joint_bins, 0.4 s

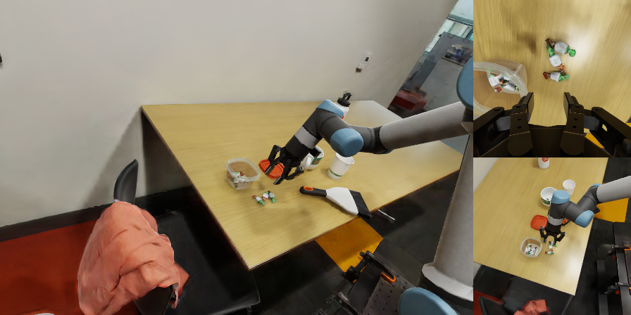R joints -212 -63 111 -136 -71 64, 578 -108 114, 15 30 -94, -98 14 -11, 39. Camera 296 644 661, 42 -71 -56, -71 -64 29

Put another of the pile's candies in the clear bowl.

124 141 133 113 127 114 119
